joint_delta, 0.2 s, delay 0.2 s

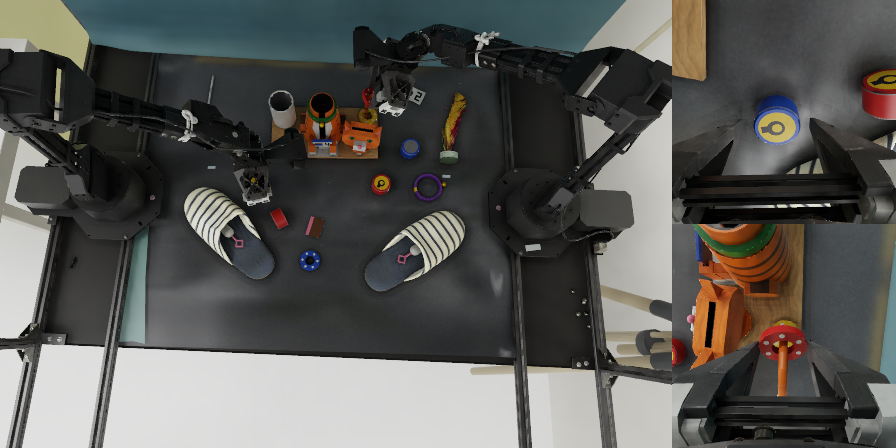R joints -38 8 20 24 46 -55, 224 -93 107, -3 43 -90, 100 5 -1, 43. L joints 9 7 37 0 47 -6, 44 158 26, -1 0 -100, -97 -26 1, 62. Camera -269 -23 943, 23 0 -97, 4 -100 1

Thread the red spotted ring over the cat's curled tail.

R500499499498494502488 L500500500500499500501
